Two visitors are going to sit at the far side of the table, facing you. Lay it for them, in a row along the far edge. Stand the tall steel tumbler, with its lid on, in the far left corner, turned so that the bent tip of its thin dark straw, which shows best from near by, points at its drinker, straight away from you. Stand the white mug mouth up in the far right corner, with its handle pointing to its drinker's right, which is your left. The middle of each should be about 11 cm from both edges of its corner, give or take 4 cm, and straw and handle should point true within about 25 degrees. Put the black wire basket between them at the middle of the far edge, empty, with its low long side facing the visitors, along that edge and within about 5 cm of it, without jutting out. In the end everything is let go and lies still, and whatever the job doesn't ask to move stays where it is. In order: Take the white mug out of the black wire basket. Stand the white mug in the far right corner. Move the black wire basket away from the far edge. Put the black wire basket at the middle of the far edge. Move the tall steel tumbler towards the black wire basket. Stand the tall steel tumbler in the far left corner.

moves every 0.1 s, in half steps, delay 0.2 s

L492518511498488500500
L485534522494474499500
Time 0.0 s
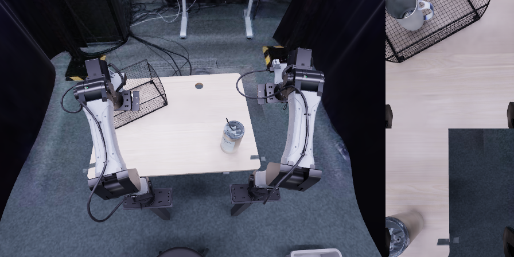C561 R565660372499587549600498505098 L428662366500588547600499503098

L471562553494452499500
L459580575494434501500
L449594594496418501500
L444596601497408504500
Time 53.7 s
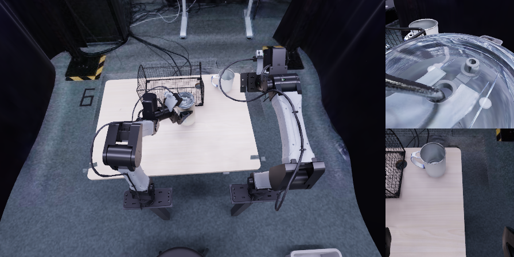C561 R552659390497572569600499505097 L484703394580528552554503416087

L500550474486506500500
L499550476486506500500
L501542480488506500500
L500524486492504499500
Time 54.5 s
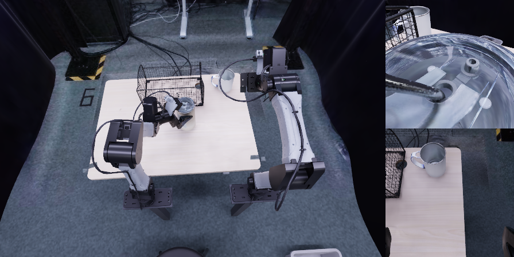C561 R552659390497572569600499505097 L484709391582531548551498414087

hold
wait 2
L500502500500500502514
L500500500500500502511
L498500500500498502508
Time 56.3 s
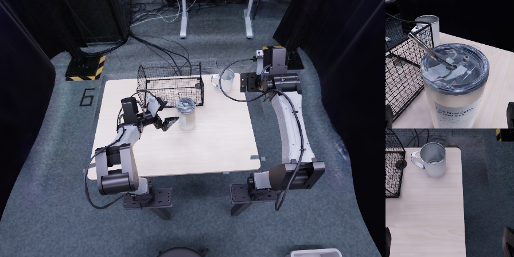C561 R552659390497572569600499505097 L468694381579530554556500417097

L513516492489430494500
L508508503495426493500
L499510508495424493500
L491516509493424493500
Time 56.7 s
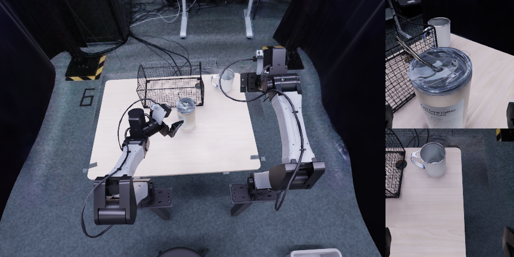C561 R552659390497572569600499505097 L473693374566529569572503430097

L487514508495424495500
L483510508497422495500
L479508507499422496500
L479506505501420496500
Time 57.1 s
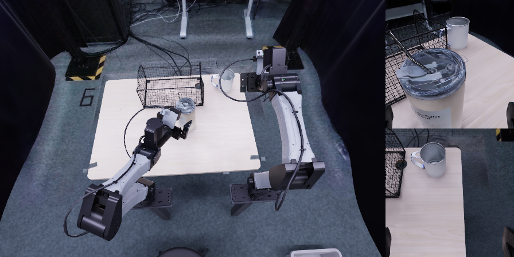C561 R552659390497572569600499505097 L479694373547530583587502450097

L481502505501418496500
L491482509505414491500
L497464510512412484500
L497464506515420482500
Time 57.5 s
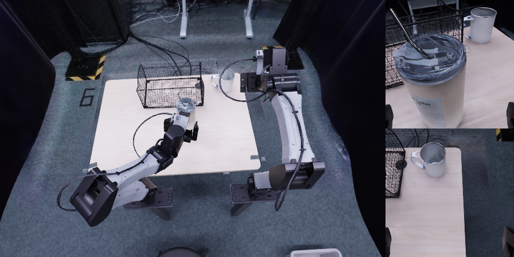C561 R552659390497572569600499505097 L483698371521534592597504476097

L496468499515430482500
L488472496512446487500
L489478494511460493500
L490478497513472492500
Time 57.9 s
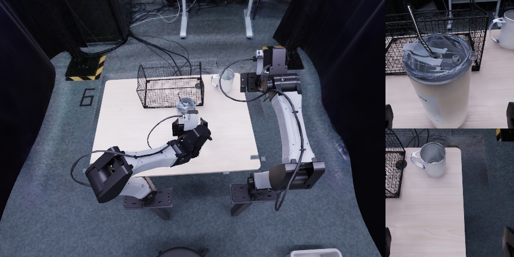C561 R552659390497572569600499505097 L487698371492535593600506507097

L496480497513482492500
L496480499511488493500
L498482500509490495500
L500484500508492497500
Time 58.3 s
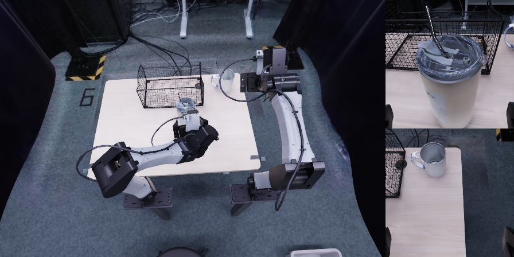C561 R552659390497572569600499505097 L486697370482534592598504518097

L500484500508492497500
L500488500506494499500
L500492500
hold
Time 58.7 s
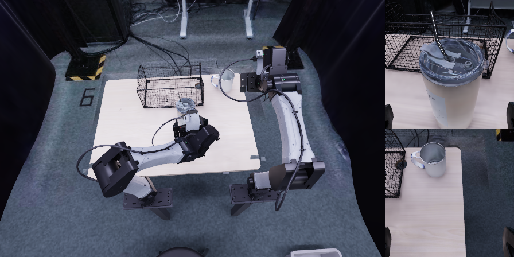C561 R552659390497572569600499505097 L485695370480532593598502521097

hold
hold
hold
hold
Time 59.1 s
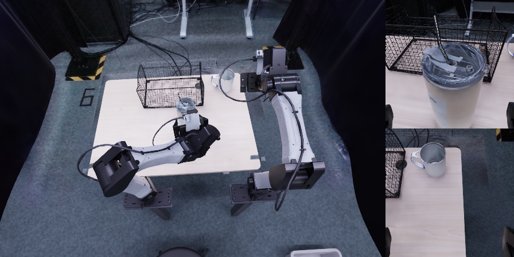C561 R552659390497572569600499505097 L485695370478530593597502523097

L501516510497502504500
L499532522495504507500
L495552540490504511500
L485572552486506516500
L480580558486506516500
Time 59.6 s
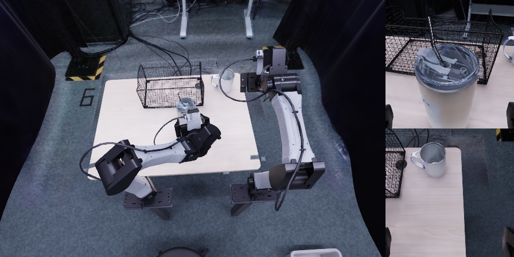C561 R552659390497572569600499505097 L487695373479529593597499522097

L478578558488508515500
L481566550490508511500
L482558542490508511500
L483546534493508509500
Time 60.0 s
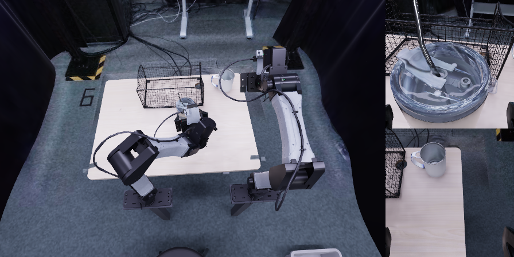C561 R552659390497572569600499505097 L485703384478529593597499524097

L484538532495506505500
L487532518493506505500
L491528507493506507500
L494518501493506505500
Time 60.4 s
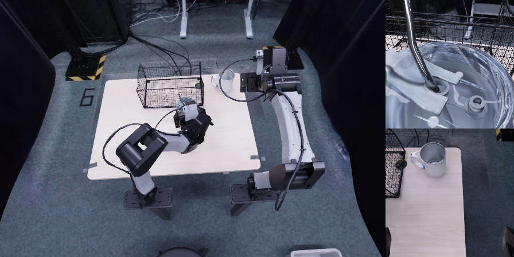C561 R552659390497572569600499505097 L484707390477529593597499524097

L492514499495506503500
L492514499495504503500
L492514499495504503500
L492514497495504503500
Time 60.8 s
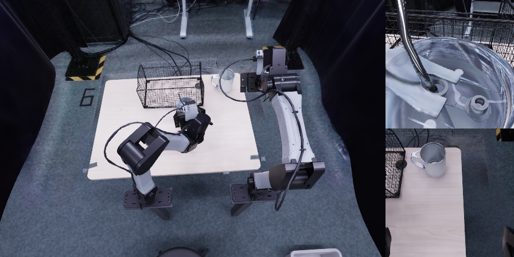C561 R552659390497572569600499505097 L484708391478529593597499523097

L494510497
L496506497
hold
hold
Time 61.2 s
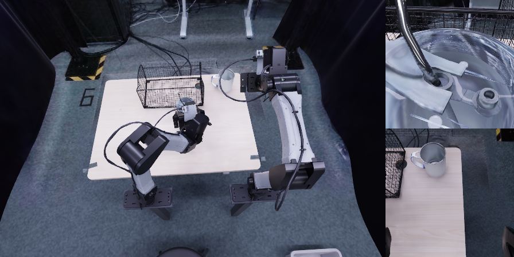C561 R552659390497572569600499505097 L483710391480531593598501521097

hold
hold
L500498500500498500494
L500498500500498500494
L500498500500498500487
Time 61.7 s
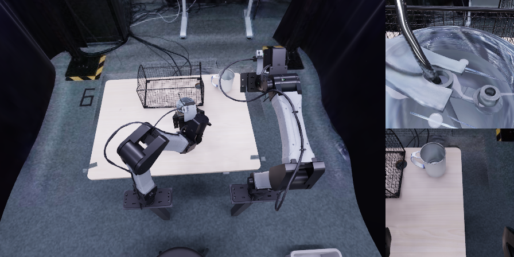C561 R552659390497572569600499505097 L483710391480531593598502521096

L500498500502498500487
L500498500500500500487
L500498500500500500494
L500498500500500500494
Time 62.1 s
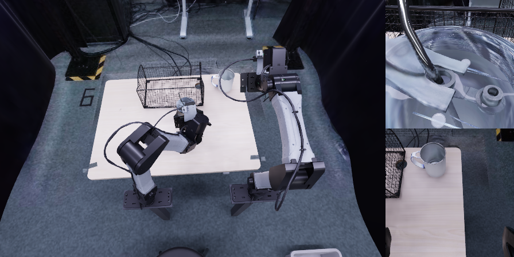C561 R552659390497572569600499505097 L483710391480531593598502521087

L504466503505500497494
L505432505507500493504
L504424503505500497500
L505418505507500495500
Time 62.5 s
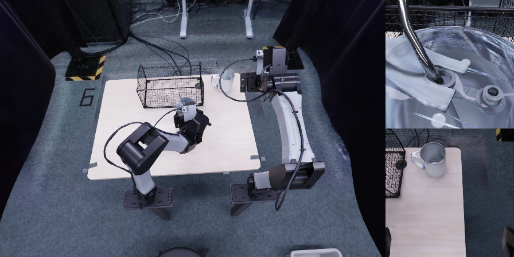C561 R552659390497572569600499505097 L483710391480532593598502521087

L511422512511498491500
L512428514514498488500
L512438514516498488500
L511444512516498488500
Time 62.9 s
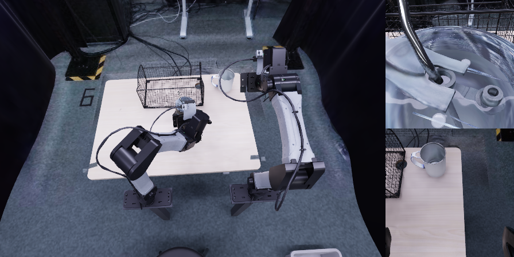C561 R552659390497572569600499505097 L481707389478536591598508520087

L511444512516498488500
L511444512516498488500
L509448511514498490500
L503464508509498493500
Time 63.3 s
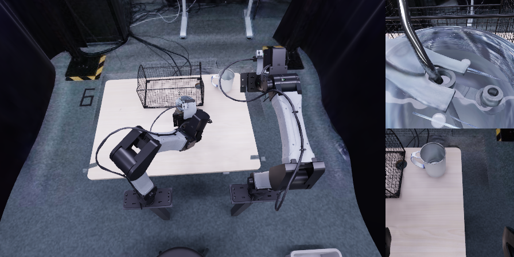C561 R552659390497572569600499505097 L482705390478535591598507520087

L499484504
hold
hold
hold
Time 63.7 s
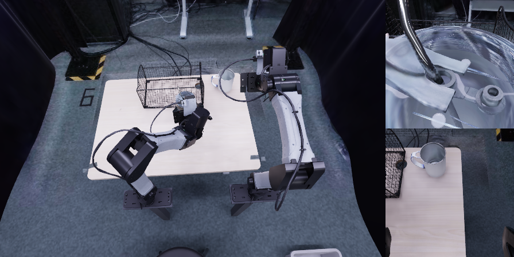C561 R552659390497572569600499505097 L483700391479531593598502521087

hold
L480506497498506502500
L460508495496510501500
L420512493494520503500
L392526489491528507500
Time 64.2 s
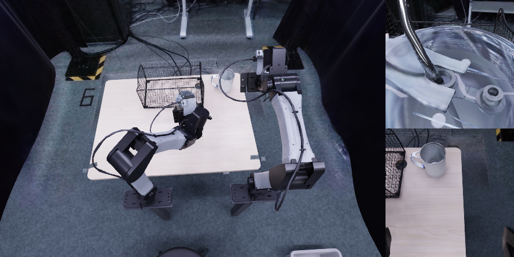C561 R552659390497572569600499505097 L482698391480530593598500521087

L382530492491536509500
L392532495491544509500
L406532497491550509500
L418532497491554507500
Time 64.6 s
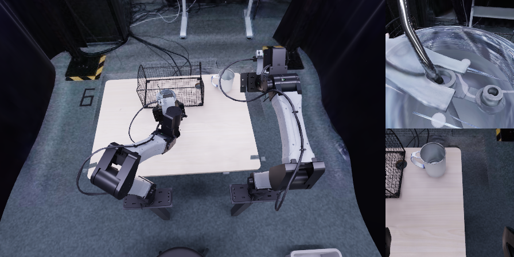C561 R552659390497572569600499505097 L459696392483529594598498519087

L426532496491556505500
L430528494494558501500
L429524500496560501500
L426524510496562499500
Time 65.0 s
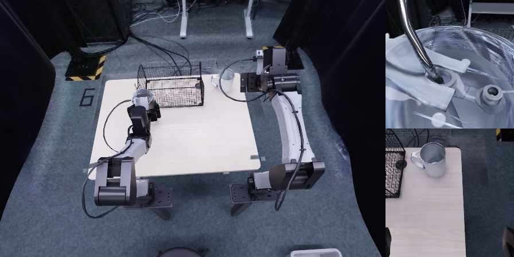C561 R552659390497572569600499505097 L434697393490530595599500510087

L420512540500564500500
L415498559506564501500
L426494585508564501500
L438498601508560501500
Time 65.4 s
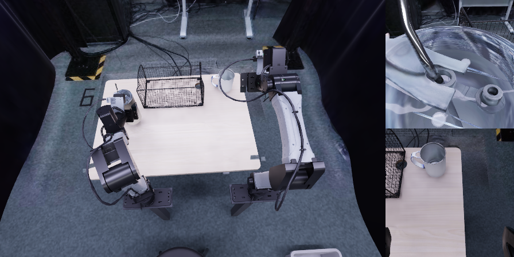C561 R552659390497572569600499505097 L410700397504534594600500496087

L464500618508556499500
L477502624508552497500
L491504622506548497500
L498506617506544497500
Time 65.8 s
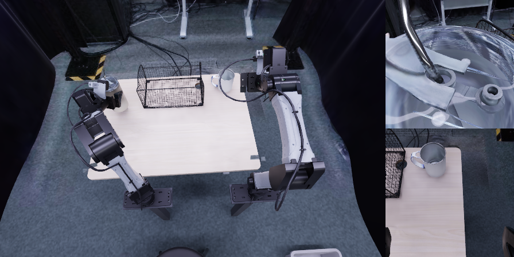C561 R552659390497572569600499505097 L394699417522533592597501477087

L510510602505540497500
L520514590505538495500
L526538562501534492500
L527560540497530490500
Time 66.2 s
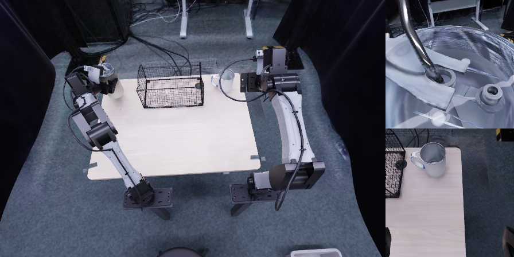C561 R552659390497572569600499505097 L386698437533533589594502465087

L530570516496526487500
L534568503496522487500
L535552497500520488500
L535540497503520490500
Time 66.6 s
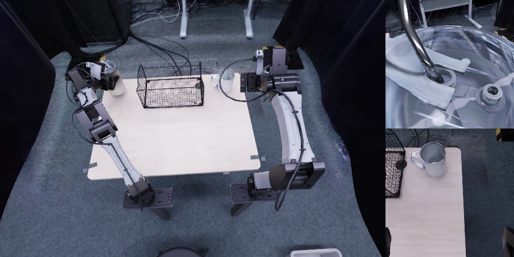C561 R552659390497572569600499505097 L385704445538534586591501459087

L535534495503520490500
L538540491498518488500
L538542491498518488500
L538542491496518487500
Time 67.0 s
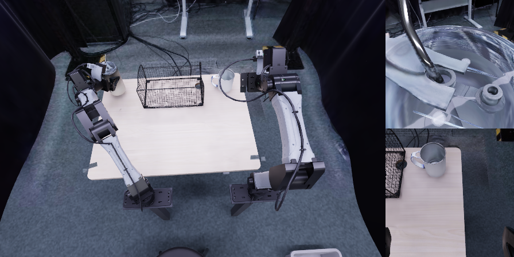C561 R552659390497572569600499505097 L385705446538533586591503459087

L538544489496518487500
L536544489496518487500
L534540488496516487500
L526528489497512490500
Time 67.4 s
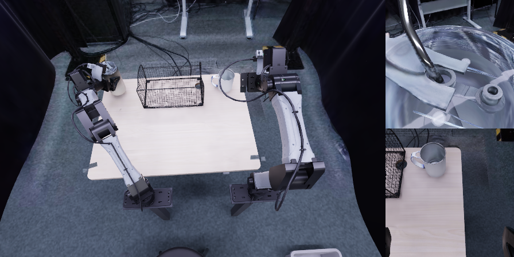C561 R552659390497572569600499505097 L386706446540532586590503457087

L517510492499510494500
L509504495499506496500
L504502499
hold
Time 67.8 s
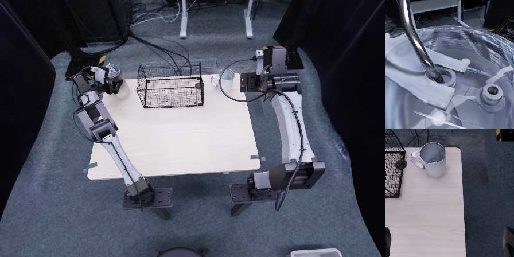C561 R552659390497572569600499505097 L390710445546531583588499452087

hold
L498502502
L496502501
L496502501
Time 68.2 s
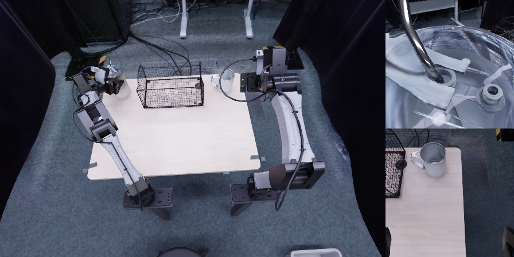C561 R552659390497572569600499505097 L390710444547531582587498451087

L498502502
L498502502
L498502502
L498502502
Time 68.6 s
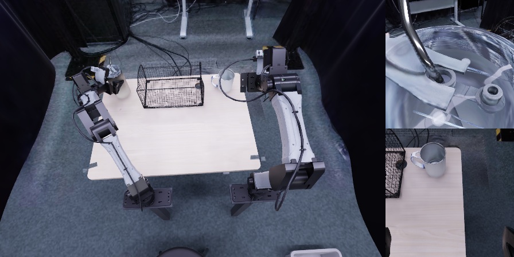C561 R552659390497572569600499505097 L390710444548531582587498451087

L498502502
L498502502
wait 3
L498502500500498500514
L498502500500498500511
L496502499500498500508
L496502497
L491492489
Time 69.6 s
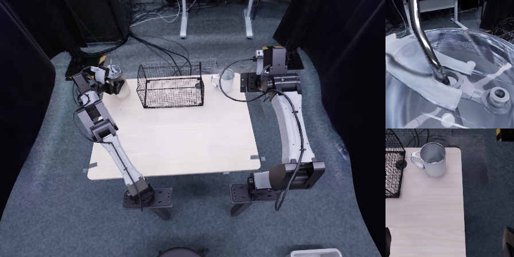C561 R552659390497572569600499505097 L390710444548531582587497451097

L487482478502500502500
L483472465
L480460455
L465426433507502507500
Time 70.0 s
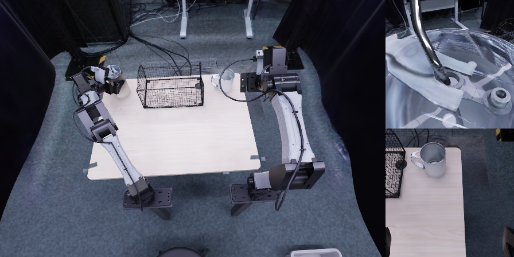C561 R552659390497572569600499505097 L390710444547531582587497451097

L453386419516504512500
L457360399514496516500
L467360385508486515500
L495370372494466515500
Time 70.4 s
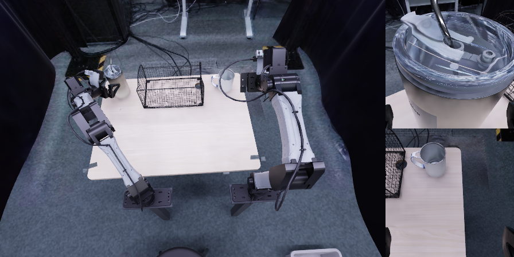C561 R552659390497572569600499505097 L384707435546534582588493453097

L510384366484448516500
L516386365478432515500
L508388368476420515500
L504396367474414511500
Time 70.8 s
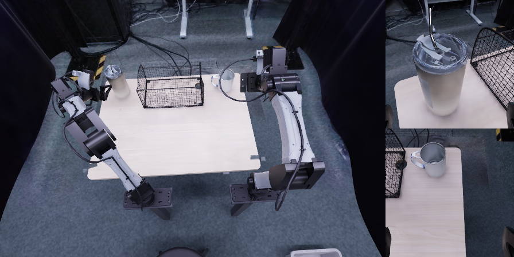C561 R552659390497572569600499505097 L384689415530540586595496469097

L500406367473410506500
L503420371472412498500
L503426373472414496500
L497436387476422495500
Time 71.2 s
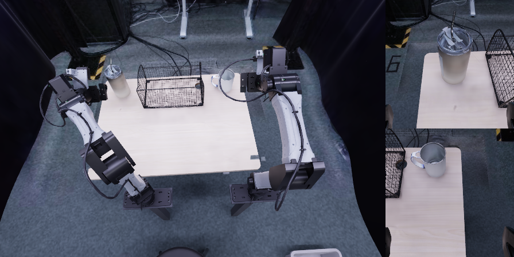C561 R552659390497572569600499505097 L389671394494554584600499508097

L497430401484432498500
L499446415486446498500
L506462426486458498500
L501470452494474501500
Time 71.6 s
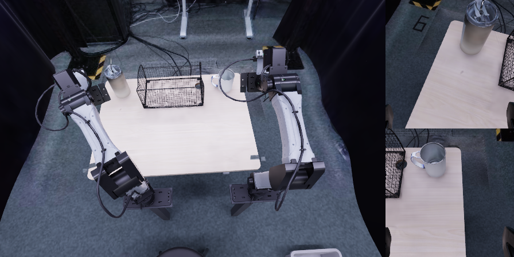C561 R552659390497572569600499505097 L392665379473569568592498539097

L498472471501484504500
L496472481505490507500
L500476482503494506500
L502476484503496506500
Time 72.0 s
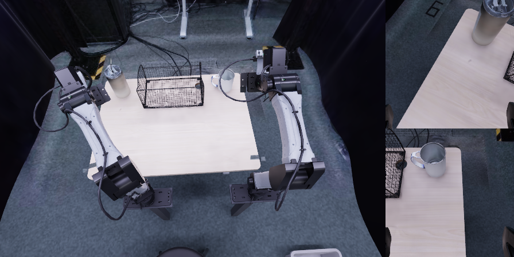C561 R552659390497572569600499505097 L393663372466575557585498552097

L504476484505498507500
L504478488505498505500
L503486492
L500496498
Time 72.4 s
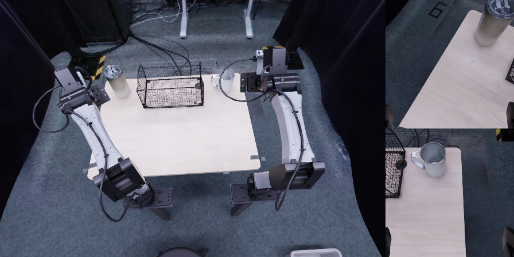C561 R552659390497572569600499505097 L392662371464574557584499554097

hold
hold
hold
hold
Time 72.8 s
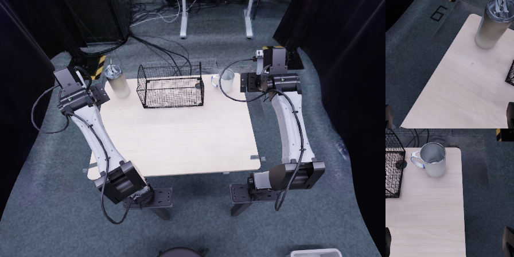C561 R552659390497572569600499505097 L393660370463572558584500554097

hold
hold
hold
hold
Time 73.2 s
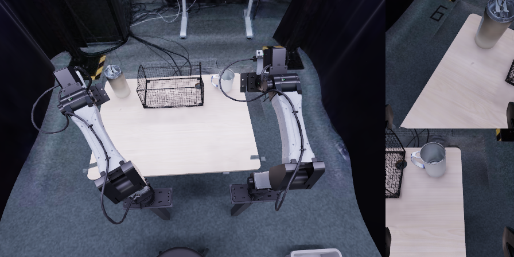C561 R552659390497572569600499505097 L393660370463572558584500554097

hold
hold
hold
hold
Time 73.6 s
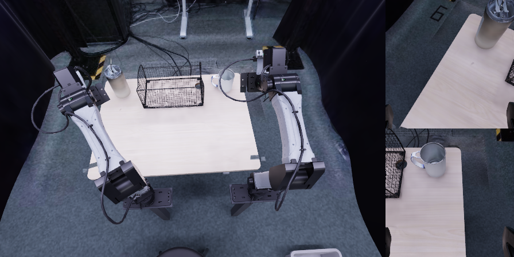C561 R552659390497572569600499505097 L393660370463572558584500554097

hold
hold
hold
hold
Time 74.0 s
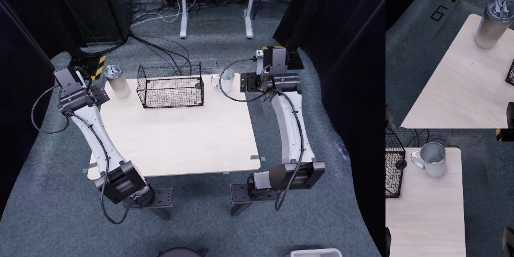C561 R552659390497572569600499505097 L393660370463572558584500554097

done
